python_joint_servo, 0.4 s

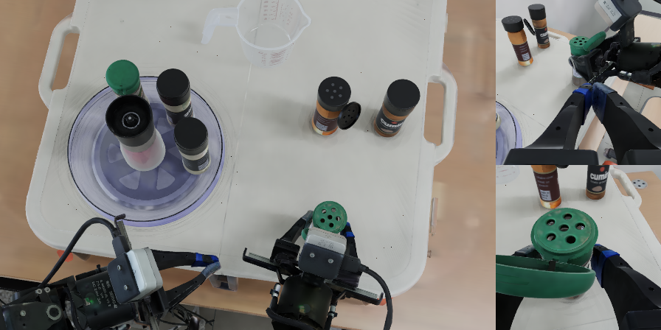R joints -12 11 -37 71 34 -37 28, 260 -111 71, 92 -15 -35, -16 -99 0, 36. L joints 0 -48 66 92 -23 -1 -30, 174 14 146, 49 -85 -21, -87 -50 1, 0. Camera 58 -42 911, 29 5 -96, 16 -99 0
right.servo_j([-0.208, 0.192, -0.654, 1.246, 0.590, -0.647, 0.494])
right.gripper.move(0.036)
left.servo_j([-0.006, -0.846, 1.147, 1.605, -0.394, -0.011, -0.530])
left.gripper.move(0.000)

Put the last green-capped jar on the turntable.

right.servo_j([-0.214, 0.180, -0.634, 1.236, 0.584, -0.637, 0.503])
right.gripper.move(0.051)
